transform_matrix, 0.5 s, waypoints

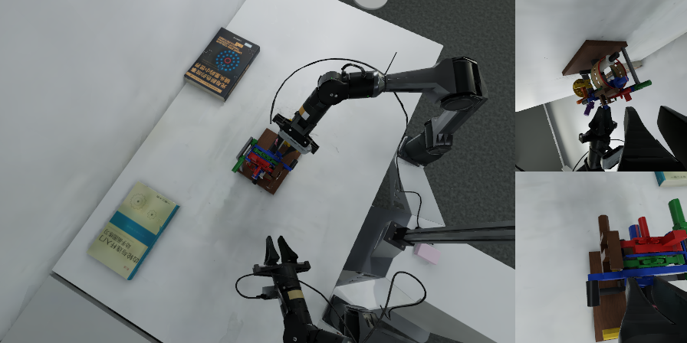R 386 -11 175, 20 56 -80, 98 -16 13, 19. L 281 217 177, 60 -65 -47, 80 49 36, 27. Camera 321 237 876, 13 -22 -97, -87 -49 0
right matrix: 0.054 0.978 0.201 0.386 0.811 -0.160 0.562 -0.011 0.582 0.133 -0.802 0.175; gripper: 0.019
left matrix: 0.005 0.796 0.605 0.281 0.589 0.487 -0.645 0.217 -0.808 0.359 -0.466 0.177; gripper: 0.027

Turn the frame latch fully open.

right matrix: 0.385 0.856 0.345 0.385 0.710 -0.513 0.481 -0.008 0.589 0.059 -0.806 0.173; gripper: 0.013
left matrix: 0.004 0.796 0.606 0.281 0.589 0.488 -0.645 0.218 -0.808 0.359 -0.467 0.177; gripper: 0.026
